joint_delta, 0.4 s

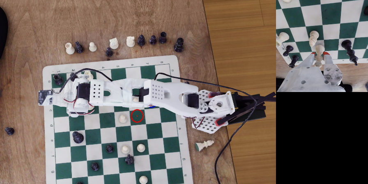R joints 12 54 -58 79 94, 304 -62 46, 25 -8 -96, 19 98 -3, 16. Camera 197 206 1074, -5 -26 -96, -98 19 0

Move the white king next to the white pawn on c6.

R499424469569500498
